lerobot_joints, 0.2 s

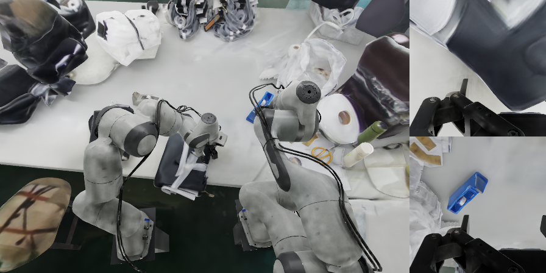R joints -4 -62 -7 -161 -4 127 -9, 346 -360 390, 45 -1 -89, -2 100 -2, 88. L joints -26 31 -20 -126 19 155 11, 367 -109 7, 0 -3 -100, 96 29 -1, 88. Camera -182 -46 1159, 49 -3 -87, -9 -100 -2
{"right_j1.pos": -4.2, "right_j2.pos": -62.2, "right_j3.pos": -6.9, "right_j4.pos": -161.5, "right_j5.pos": -4.0, "right_j6.pos": 126.7, "right_j7.pos": -9.3, "right_grip.pos": 100, "left_j1.pos": -26.4, "left_j2.pos": 30.6, "left_j3.pos": -20.0, "left_j4.pos": -126.1, "left_j5.pos": 18.9, "left_j6.pos": 155.0, "left_j7.pos": 11.2, "left_grip.pos": 100}

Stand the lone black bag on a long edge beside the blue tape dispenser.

{"right_j1.pos": -4.2, "right_j2.pos": -62.2, "right_j3.pos": -6.9, "right_j4.pos": -161.5, "right_j5.pos": -4.0, "right_j6.pos": 126.7, "right_j7.pos": -9.3, "right_grip.pos": 100, "left_j1.pos": -22.1, "left_j2.pos": 23.1, "left_j3.pos": -22.3, "left_j4.pos": -138.8, "left_j5.pos": 19.7, "left_j6.pos": 160.4, "left_j7.pos": 16.7, "left_grip.pos": 100}
